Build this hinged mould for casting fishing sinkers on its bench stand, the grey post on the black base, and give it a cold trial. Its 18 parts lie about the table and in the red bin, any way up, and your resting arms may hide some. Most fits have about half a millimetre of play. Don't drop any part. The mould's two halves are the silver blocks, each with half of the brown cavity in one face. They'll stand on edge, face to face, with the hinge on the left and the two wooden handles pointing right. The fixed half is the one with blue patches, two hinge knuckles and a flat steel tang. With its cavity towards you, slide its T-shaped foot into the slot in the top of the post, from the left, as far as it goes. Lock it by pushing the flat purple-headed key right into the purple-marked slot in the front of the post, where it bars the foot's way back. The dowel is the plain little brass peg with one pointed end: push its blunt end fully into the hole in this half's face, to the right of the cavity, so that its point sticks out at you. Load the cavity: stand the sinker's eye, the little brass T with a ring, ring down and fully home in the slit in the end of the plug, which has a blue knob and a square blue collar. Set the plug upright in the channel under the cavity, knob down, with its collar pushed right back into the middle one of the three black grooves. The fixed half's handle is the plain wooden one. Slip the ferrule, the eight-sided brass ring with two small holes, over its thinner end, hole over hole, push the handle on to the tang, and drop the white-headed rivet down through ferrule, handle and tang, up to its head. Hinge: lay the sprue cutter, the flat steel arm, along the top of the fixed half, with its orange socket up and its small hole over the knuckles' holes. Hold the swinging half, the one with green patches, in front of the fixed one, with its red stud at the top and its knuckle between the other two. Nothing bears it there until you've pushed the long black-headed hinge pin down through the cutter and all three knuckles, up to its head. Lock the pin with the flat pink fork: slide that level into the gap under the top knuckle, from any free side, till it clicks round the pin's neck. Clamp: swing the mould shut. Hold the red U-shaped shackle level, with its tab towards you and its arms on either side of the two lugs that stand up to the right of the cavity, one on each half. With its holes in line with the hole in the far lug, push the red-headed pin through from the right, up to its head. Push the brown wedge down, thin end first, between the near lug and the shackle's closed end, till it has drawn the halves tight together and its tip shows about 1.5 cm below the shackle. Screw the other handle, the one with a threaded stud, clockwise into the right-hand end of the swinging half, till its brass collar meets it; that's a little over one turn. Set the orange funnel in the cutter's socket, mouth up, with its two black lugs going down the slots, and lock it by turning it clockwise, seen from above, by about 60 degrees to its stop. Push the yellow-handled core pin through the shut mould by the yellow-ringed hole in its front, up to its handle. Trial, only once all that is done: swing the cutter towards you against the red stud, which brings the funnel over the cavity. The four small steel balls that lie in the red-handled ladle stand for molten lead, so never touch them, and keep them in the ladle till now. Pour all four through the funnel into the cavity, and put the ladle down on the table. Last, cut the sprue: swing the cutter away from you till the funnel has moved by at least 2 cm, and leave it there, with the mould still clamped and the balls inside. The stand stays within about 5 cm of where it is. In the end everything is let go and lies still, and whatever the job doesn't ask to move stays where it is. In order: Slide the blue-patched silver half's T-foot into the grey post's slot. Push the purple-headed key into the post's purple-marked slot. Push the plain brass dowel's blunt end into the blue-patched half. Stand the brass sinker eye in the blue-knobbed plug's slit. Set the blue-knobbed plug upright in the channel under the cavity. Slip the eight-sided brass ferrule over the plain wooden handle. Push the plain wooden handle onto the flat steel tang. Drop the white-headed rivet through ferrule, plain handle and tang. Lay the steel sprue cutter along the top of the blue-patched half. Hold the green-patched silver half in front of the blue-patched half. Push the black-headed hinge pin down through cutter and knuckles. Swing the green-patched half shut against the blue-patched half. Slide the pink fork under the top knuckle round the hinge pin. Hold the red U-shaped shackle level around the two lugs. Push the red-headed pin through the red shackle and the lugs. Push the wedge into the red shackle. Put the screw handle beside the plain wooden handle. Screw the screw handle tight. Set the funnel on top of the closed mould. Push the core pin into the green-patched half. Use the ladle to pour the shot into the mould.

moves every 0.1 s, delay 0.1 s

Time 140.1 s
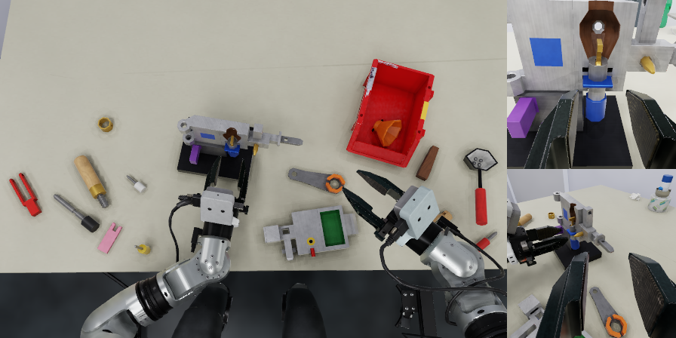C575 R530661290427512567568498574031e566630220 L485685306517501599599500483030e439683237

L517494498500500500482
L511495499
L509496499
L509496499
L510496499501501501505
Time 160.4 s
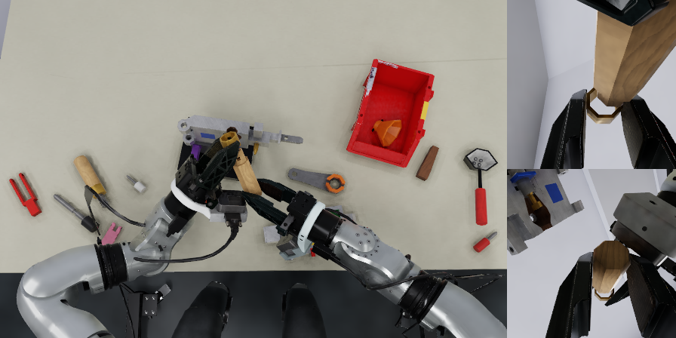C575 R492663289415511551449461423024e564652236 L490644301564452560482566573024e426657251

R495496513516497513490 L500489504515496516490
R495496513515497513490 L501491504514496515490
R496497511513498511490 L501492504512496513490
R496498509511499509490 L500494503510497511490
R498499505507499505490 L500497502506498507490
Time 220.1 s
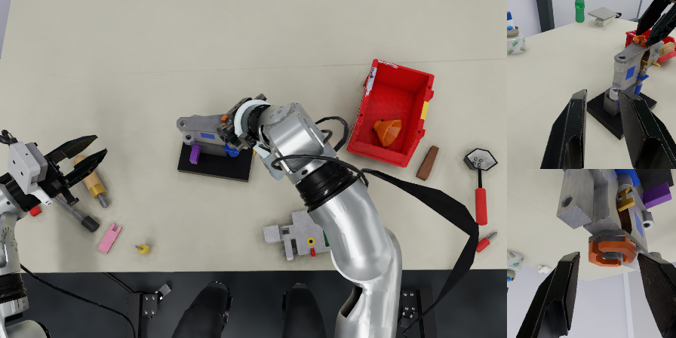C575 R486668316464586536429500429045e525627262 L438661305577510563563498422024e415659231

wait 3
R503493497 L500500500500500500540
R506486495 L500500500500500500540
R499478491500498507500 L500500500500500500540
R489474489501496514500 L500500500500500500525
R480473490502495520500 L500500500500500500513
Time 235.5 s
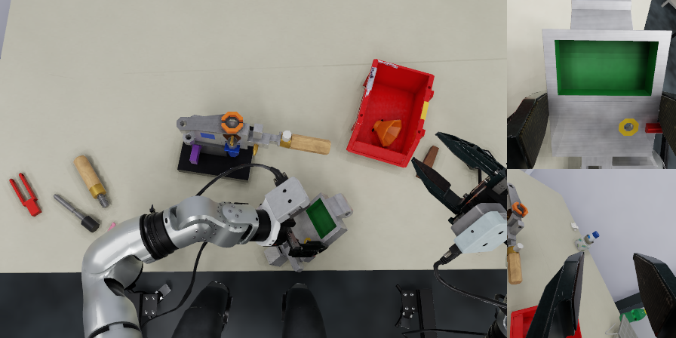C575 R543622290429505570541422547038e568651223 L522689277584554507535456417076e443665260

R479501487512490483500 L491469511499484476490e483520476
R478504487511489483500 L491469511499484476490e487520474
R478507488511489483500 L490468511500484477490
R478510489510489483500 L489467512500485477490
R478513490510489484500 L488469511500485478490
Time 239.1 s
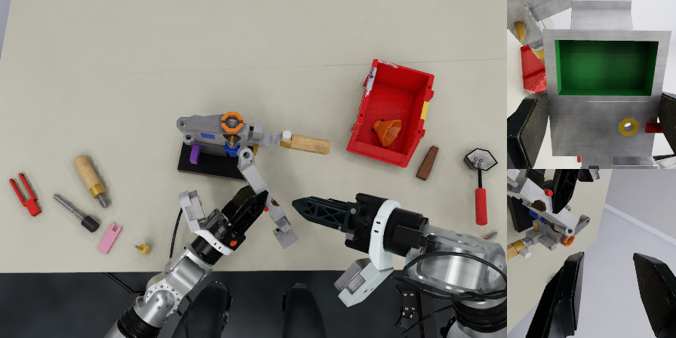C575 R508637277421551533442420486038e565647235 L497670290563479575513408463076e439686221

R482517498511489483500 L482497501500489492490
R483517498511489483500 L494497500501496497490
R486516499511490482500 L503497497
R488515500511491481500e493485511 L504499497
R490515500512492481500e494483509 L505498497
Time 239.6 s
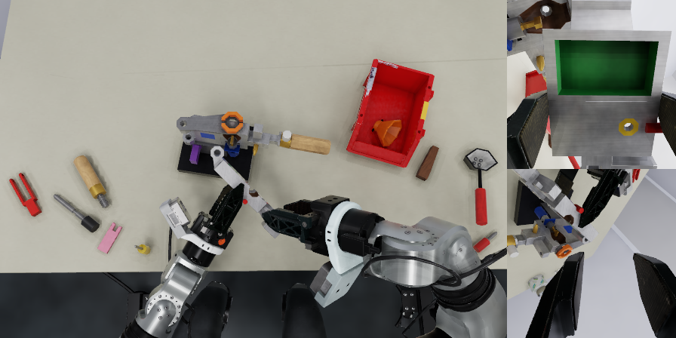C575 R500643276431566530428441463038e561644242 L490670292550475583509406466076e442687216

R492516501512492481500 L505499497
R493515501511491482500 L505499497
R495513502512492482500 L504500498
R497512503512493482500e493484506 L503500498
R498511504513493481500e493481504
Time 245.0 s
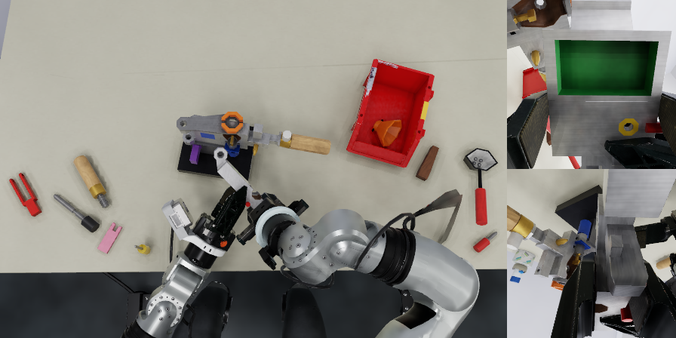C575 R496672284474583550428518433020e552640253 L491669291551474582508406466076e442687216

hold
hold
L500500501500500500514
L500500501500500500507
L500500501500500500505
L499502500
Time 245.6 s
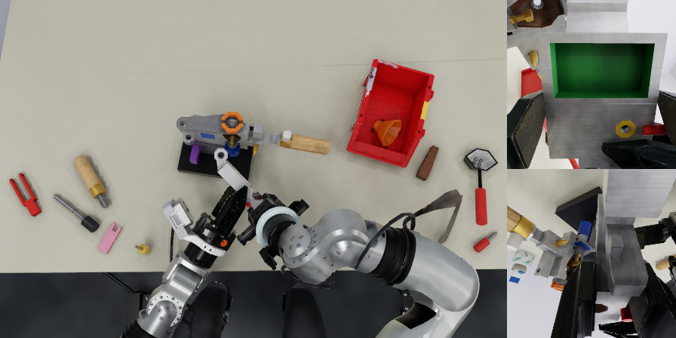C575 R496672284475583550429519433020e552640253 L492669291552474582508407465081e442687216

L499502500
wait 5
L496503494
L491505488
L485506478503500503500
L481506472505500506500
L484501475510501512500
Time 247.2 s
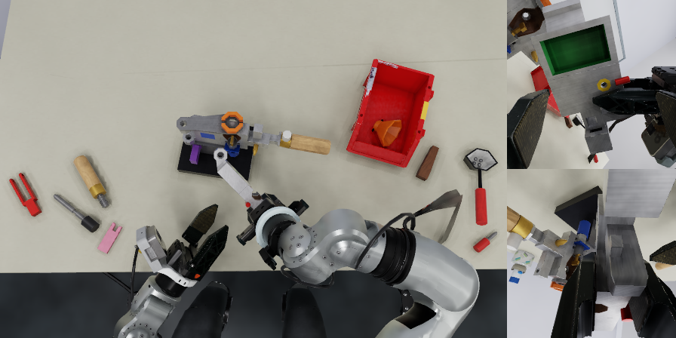C575 R496672284474583550428518433020e552640253 L483669278560470574526420446082e431679205

L500496488514505518500
L501496488514506518500
L502497488514506518500
L503497487514506518500
L504498487514507518500
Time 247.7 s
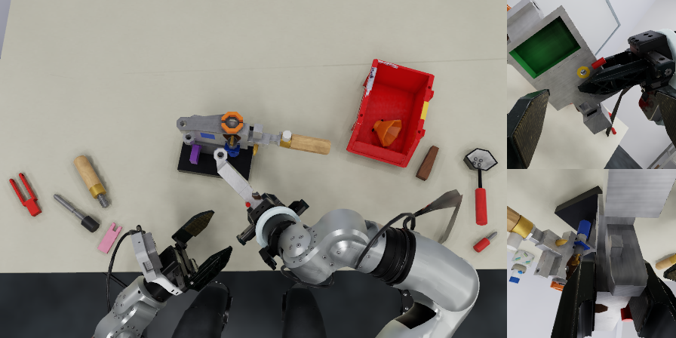C575 R496672284474583550428518433020e552640253 L484667273574471561537442428082e426674205

L504499487514508517500
L504501487514509517500
L504502487514509517500
L504504487514509517500
L504505487513509516500
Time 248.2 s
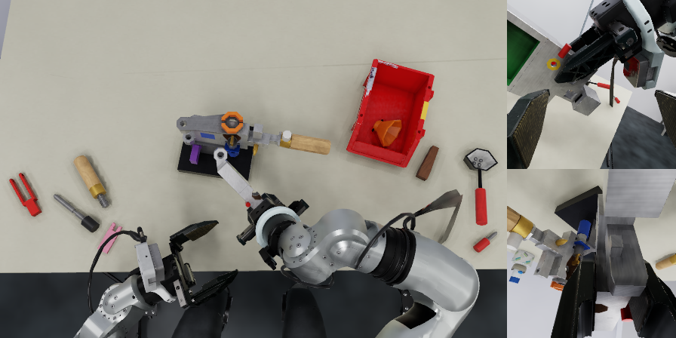C575 R496672284474583550428518433020e552640253 L486666266587479544536468412082e421670207

L504507487513510516500
L503508488513511517500
L502509488513511517500
L501511489513511517500
L499511490511510515500
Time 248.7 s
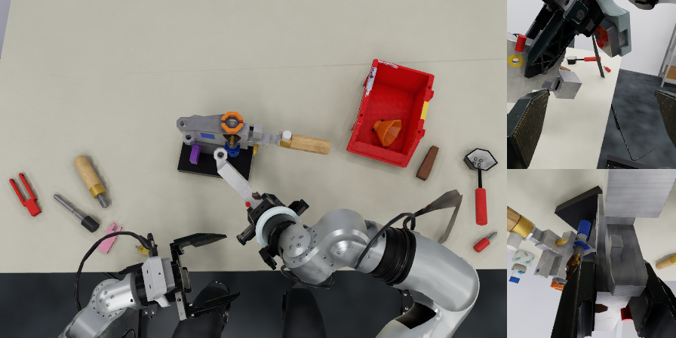C575 R496672284474583550428518433020e552640253 L488668260597493525524494403082e418666210

L498511493510509514500
L497511495508507512500
L496510498507505510500
L495510499506505509500
L495510499506504510500
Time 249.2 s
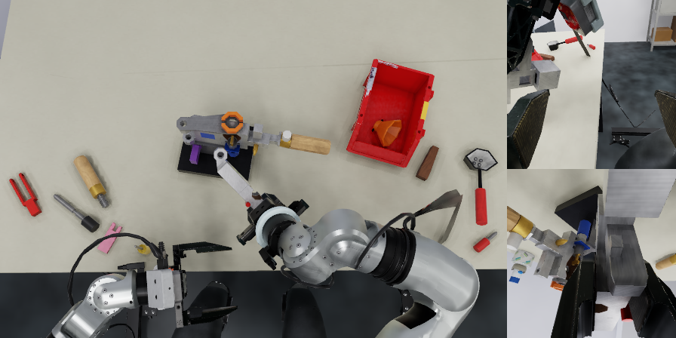C575 R496672284474583550428518433020e552640253 L488672255599506511510510401082e416663212

L495510499506504510500
L496507501504502507500
L497504502502501503500
L497502504
L497502504
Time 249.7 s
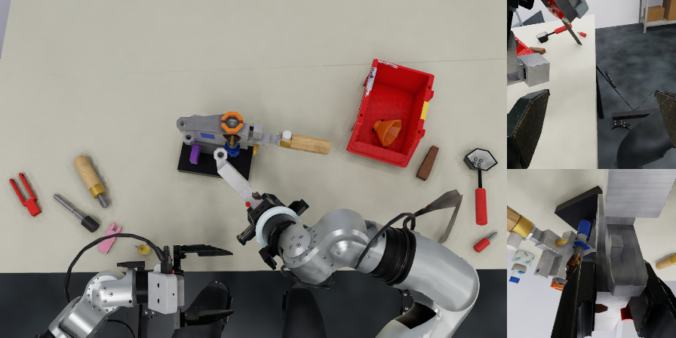C575 R496672284474583550428518433020e552640253 L488674254599513505503517401082e416662213

L497502504
L497502504
L497502503
L498501502
hold
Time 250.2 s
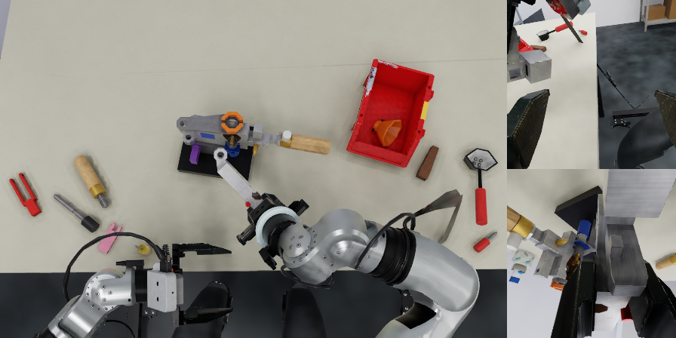C575 R496672284474583550428518433020e552640253 L487675254599514506503517401082e416662214

hold
hold
L497506498503504506500
L495512495507508512500
L491517495509511517500
L489518495510512517500
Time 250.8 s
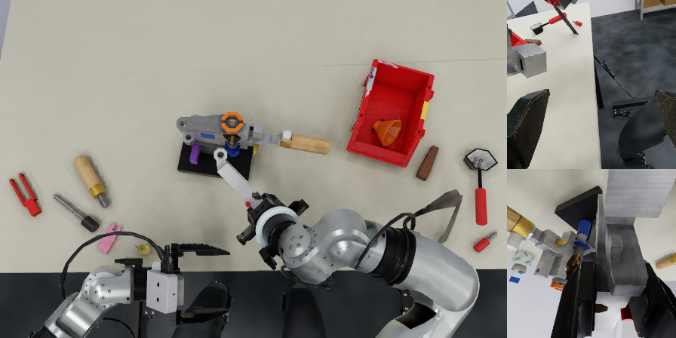C575 R496672284474583550428518433020e551640254 L486677254597523501496521402082e415661215

R491503499494501501490 L486518498510511518500
R481506498487502503490 L485519500510511518500
R473508498482505503490 L482519502509510519500
R472510499481507502490 L480519503508510519500
R470510500482510501490 L477518505507509520500
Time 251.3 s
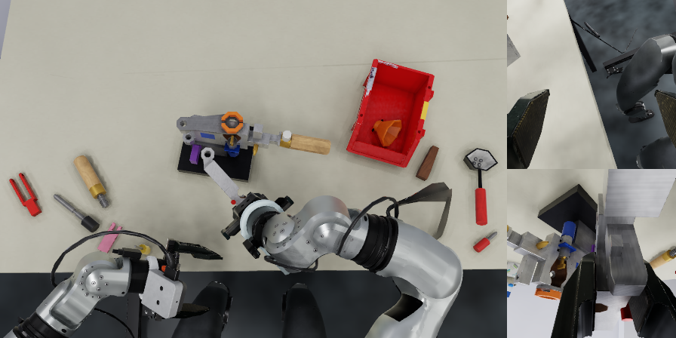C575 R490673284472587541427509432020e547639257 L481684253589545492475532408082e414657219

R469510501482512500490 L476517508508508520500
R469510502485514497490 L473516511508507520500
R470510502488516494490 L471515512507506521500
R476509502492515493490 L467513515507505521500
R481507503494514493490e468485501 L465511517507504522500
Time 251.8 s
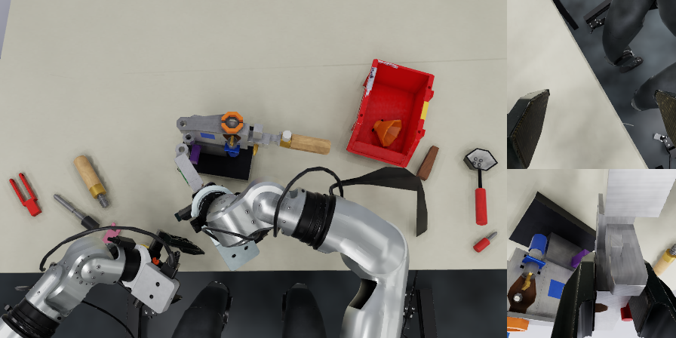C575 R474677285481595525415497447020e530637263 L469692257568573489453532418082e413652223

R492504503497509496490e482485499 L463508519507503522500
R498503502498505498490 L462506519507502522500
R501504500 L460503519506501522500
L459501520506500523500
L458497521506498523500
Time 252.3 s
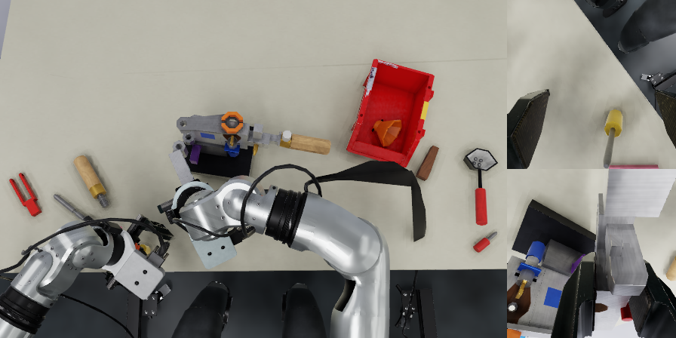C575 R471679287488597523410499456020e523633264 L454695265541591495440523423082e412648226

R499499499e499492498 L457496520506497522500
Re499491498 L469496514504497515500
L469494514504497515500
L465491515505496517500
L469491514504496515500e501486503
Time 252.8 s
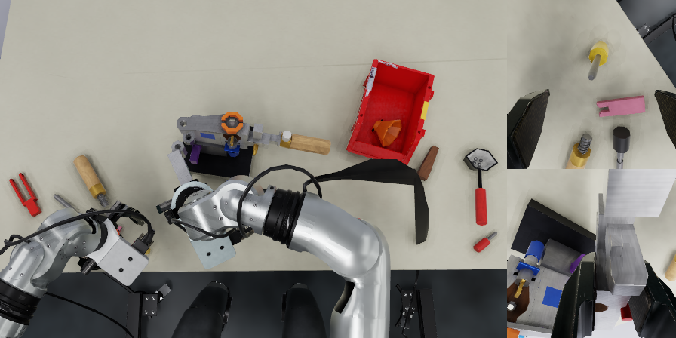C575 R471678286488597523410499456020e522632263 L440694272516599503436513424082e412644228

L469491512504496514500e501486503
L471492511503495513500
L470492511504495513500
L479493509503496510500
L483500507502497507500
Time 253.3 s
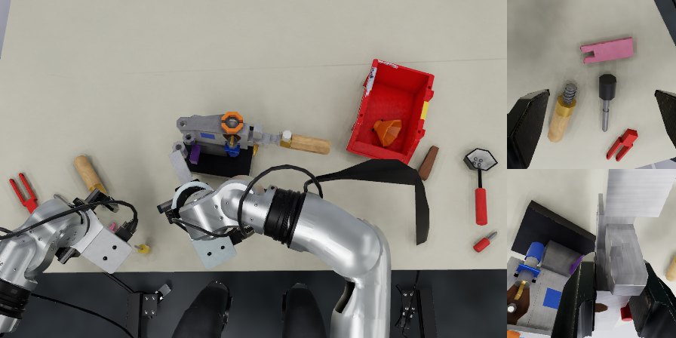C575 R471679286488597522410499456020e522632263 L428691276497600508438504422082e413640229

L487505507502497505500
L488507506502497504500e500500502
L489506506503498504500e501498502
L490505505502498503500
L490505505502498503500
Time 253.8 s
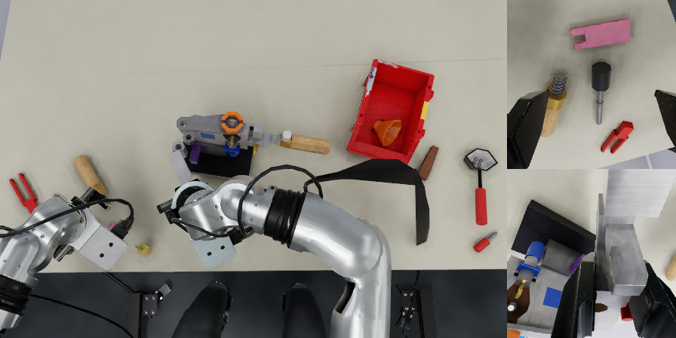C575 R471678286488597523410499456020e522631263 L424694278491599509439501421082e413641230

L491504506502498503500
L491503506503498503500
L493502506502498502500
L495499505502498502500
Re499495499 L496498504
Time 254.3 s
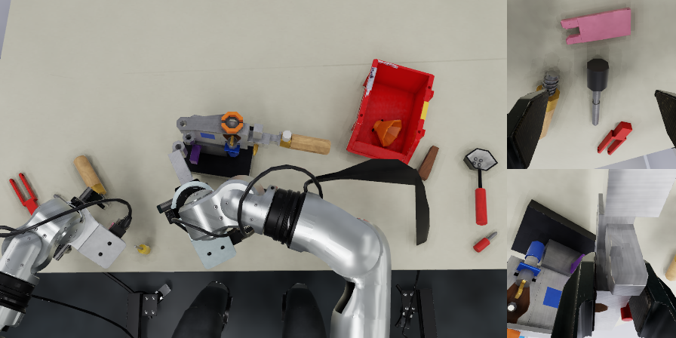C575 R471678286488597523410499456020e522631263 L422697278488599509440500420082e413642230

Re499495499 L496497504
L497497504
L497497504
L498497503
L499498502
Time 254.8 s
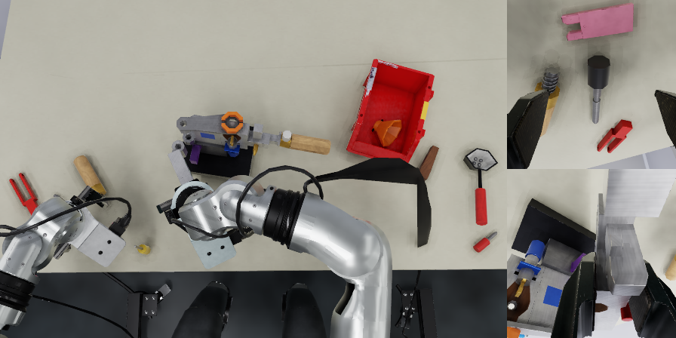C575 R471678286488597523410499456020e522630263 L421697279487599510440500420082e413643231

L499499502
hold
hold
hold
hold
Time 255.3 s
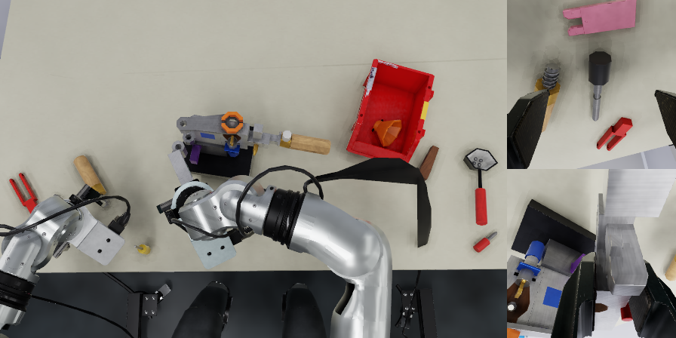C575 R471678286488597523410499456020e522630263 L421696280486598511441501419082e413643231

L499507501501501500460
L498514502501501501460
L497517502501500502465
L497516501500500502484
L497513500500499502494
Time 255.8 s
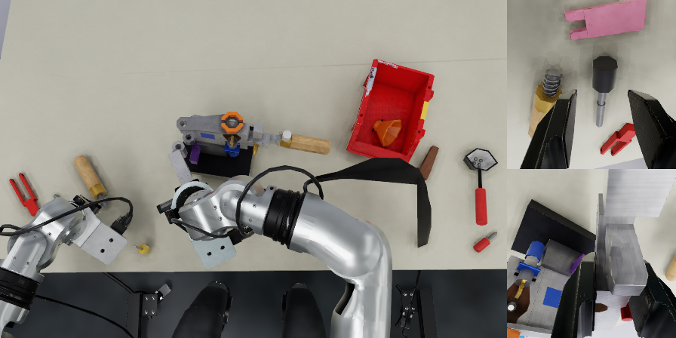C575 R471678286488597523410499456020e522630263 L421699281486598512440502420039e413645231

L497511499
L497510499
L497511499
L498511499
L498510498
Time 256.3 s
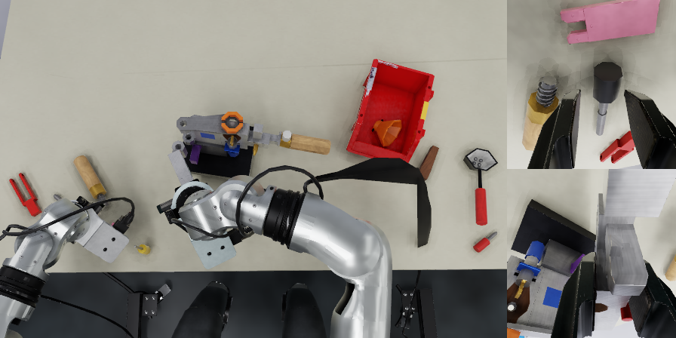C575 R471678286488597523410499456020e522630263 L420703281484598513441501419034e413648232

L499506498
L500504498
L500503498
L500503498
L500502498
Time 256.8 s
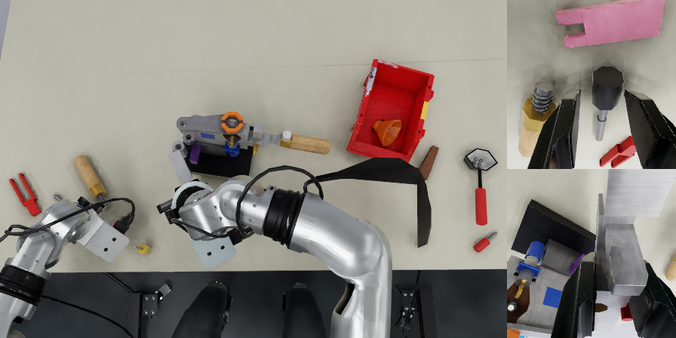C575 R471678286488597523410499456020e522630263 L419705282484598513441501419034e414649232

L500502498
L500502498
L500501498
hold
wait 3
L500500500500500500475
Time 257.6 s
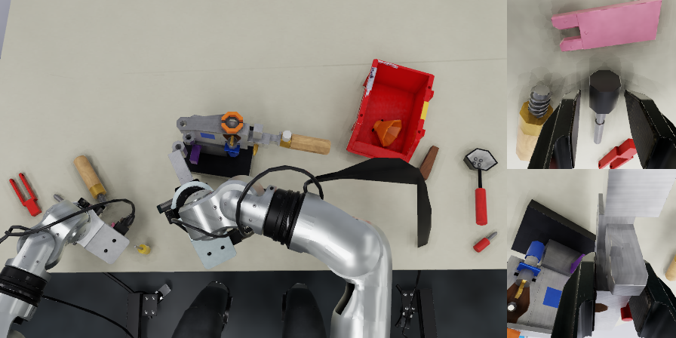C575 R471678286488597523410499456020e522630263 L419706281484598512441501419034e414649232

L500500500500500500475
L500500500500500500486
L500500500500500499489
L500500500500500500489
L500500500500500500489
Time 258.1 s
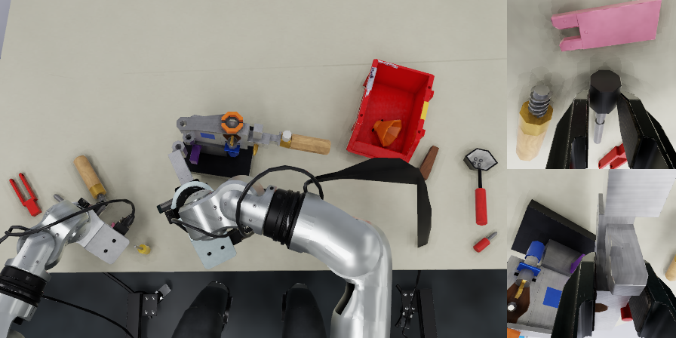C575 R471678286488597523410499456020e522630263 L419706281484598512441501419020e414649232

hold
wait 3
L504482506501497496490
L507464511502494493490
L514457519504490487490
L518463523505487483490
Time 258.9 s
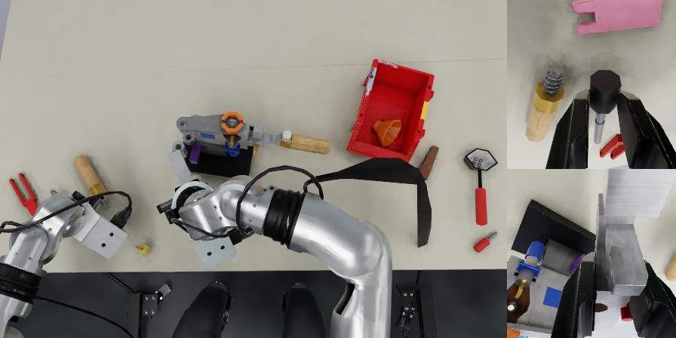C575 R471678286488597523410499456020e522630263 L421699283488598513444504417020e414647233

L521468525505486481490
L521468525505486480490
L520465524505486480490e505493515
L520463524505486479490e505489515
L520462521504487479490
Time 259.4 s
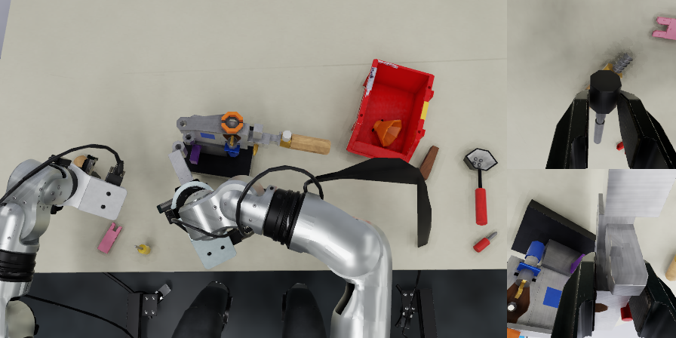C575 R471678286488597523410499456020e522630263 L430683294511597521465523409020e416646239

L521464520503488479490
L523461519505489479490
L524457520506490478490
L525456518507491478490e505486509
L527457518507492477490e505485509
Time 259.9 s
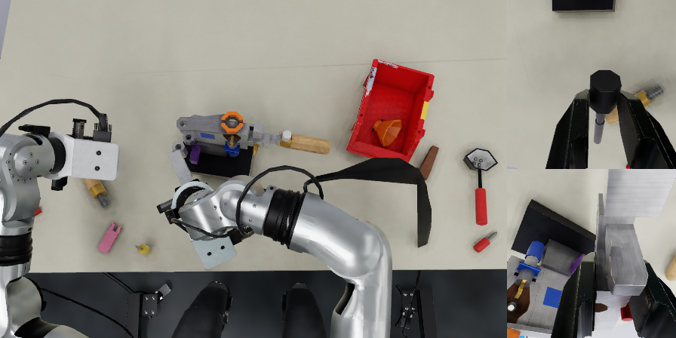C575 R471678286488597523410499456020e522630263 L438668302532590529489534407020e418643245

L527461516506493477490
L529465516505494476490
L531466515505494476490
L531465514505494476490
L532469512504495476490
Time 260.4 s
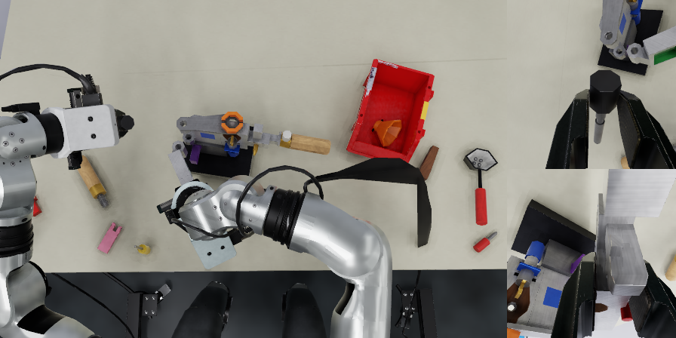C575 R471678286488597523410499456020e522630263 L449652309556573540512541410020e421639249

L533472511503496476490e505497507
L531478510501495477490e504499505
L527485508500496480490
L521491505499497485490
L518492504499497485490
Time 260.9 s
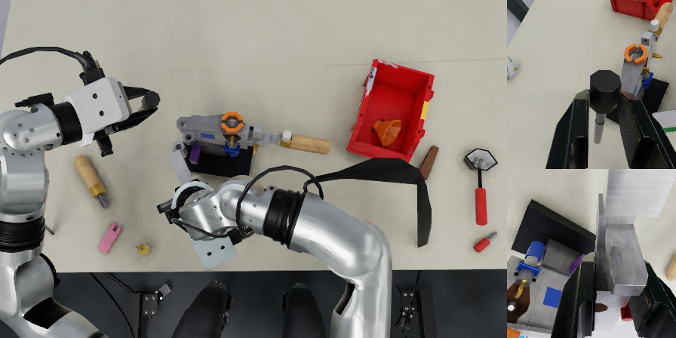C575 R471678286488597523410499456020e522630263 L462643314573550547535532412020e423640252

L515492503498496485490
L515493503498496485490
L513494502497494484490
L512496502495493481490
L508497500494492480490
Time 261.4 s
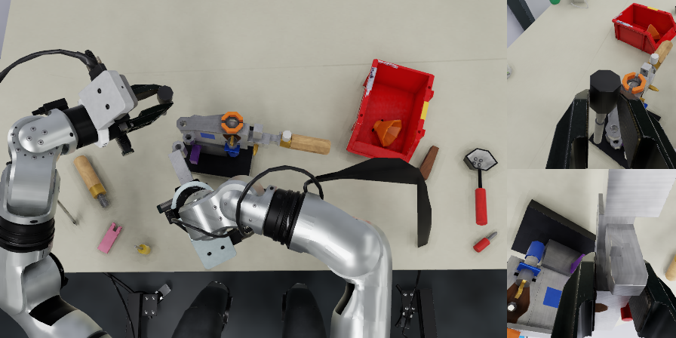C575 R471678286488597523410499456020e522630263 L466643316577538552549517414020e424644253

L506497499493492481490
L504495499496494487490
L505493499500498493490
L504492499502501497490
L504493499
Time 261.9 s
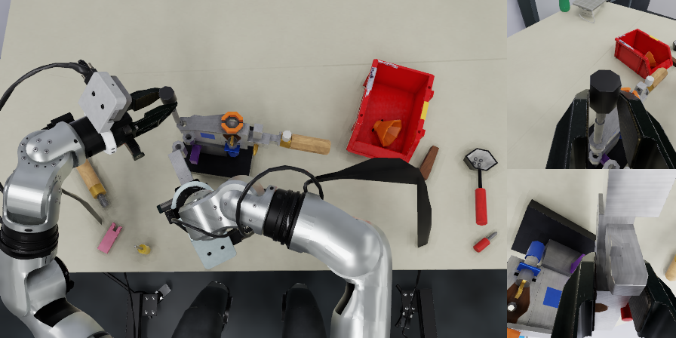C575 R471678286488597523410499456020e522630263 L467644316577528557559499420020e423649252

L504494499
L504494499
L504494499
L503495499
L502497499
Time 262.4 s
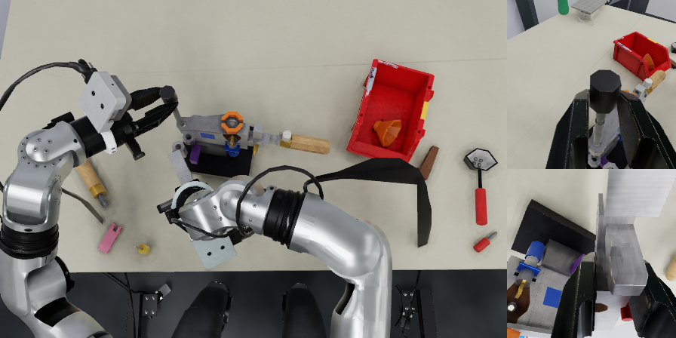C575 R471678286488597523410499456020e522630263 L468643316578527556559499419020e423649252

hold
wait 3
R500500501
R500500502
R501500503
R501500504
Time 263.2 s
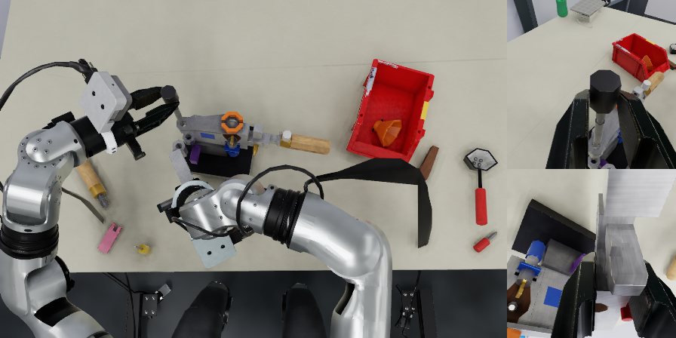C575 R471678287488597523410499456020e522630263 L468643316578526556558500419020e424649252

R501500504
R501500504501501500490
R500501503
R500501504
R502501506
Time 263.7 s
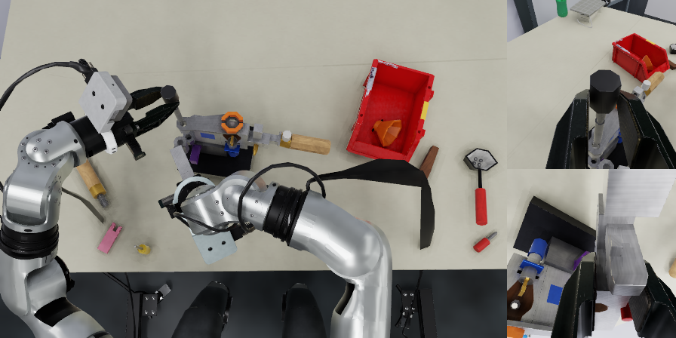C575 R472678288488597523410499457020e522630263 L468643316578526556558500419020e424649252

R503501507
R502501505
R502502505
R501502506
R502502508
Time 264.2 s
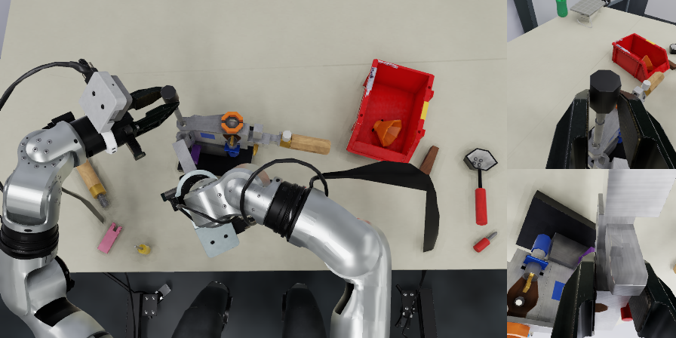C575 R472678291487596523410498457020e522630263 L468643316578526556558500419020e424649252

R503502508
R502502505
R502502503
R501502502
R501502503
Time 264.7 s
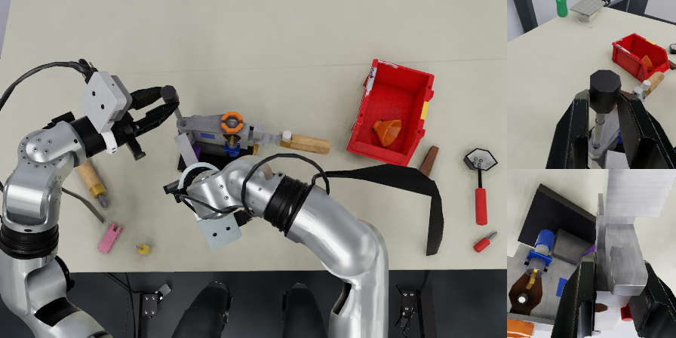C575 R473678293487596523410498457020e521630263 L468643316578526556558500419020e424649252

R501502503
R501502501
hold
hold
hold
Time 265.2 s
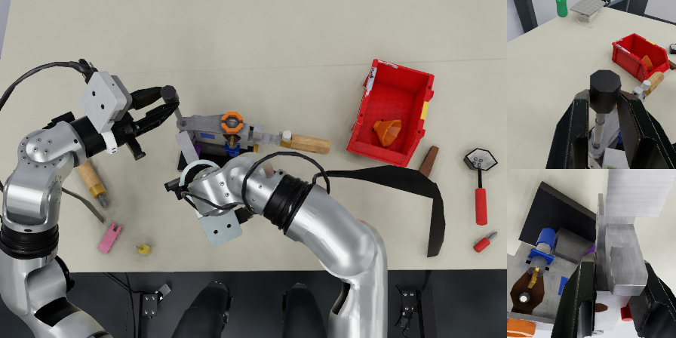C575 R474678294488596523410499457020e521631263 L468643316578526556558500419020e424649252

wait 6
L500503501
L500506501
L500508501501500501490
L500508501
L500506501
L499505501
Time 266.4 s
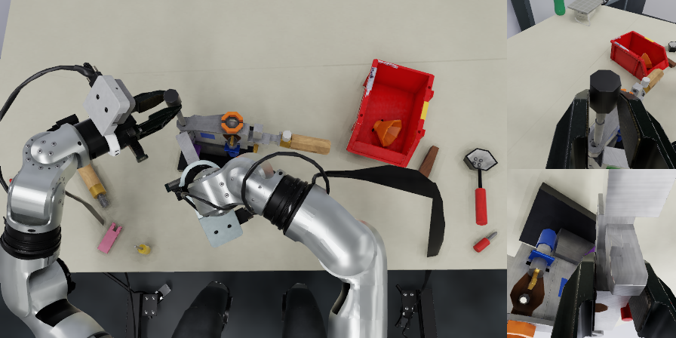C575 R474678294488596523410499457020e521631263 L469645315579526555557499418020e423650251

L499503501
L499503501
L499502502
L498501502
L498501502
